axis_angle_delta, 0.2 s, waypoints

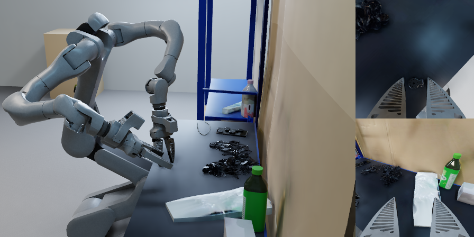R 359 -488 190, 74 35 -57, 42 -91 0, 93. L 321 -157 18, 12 -11 -99, -73 -69 -1, 54. Camera 536 -1769 813, -9 93 -34, 99 10 0

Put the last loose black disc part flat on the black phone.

right position: 0.0 0.0 0.0; rotation: -0.87 0.06 0.49 0.1; gripper: 9.4
left position: -0.1 0.0 -0.1; rotation: 0.09 0.93 0.35 0.3; gripper: 5.5
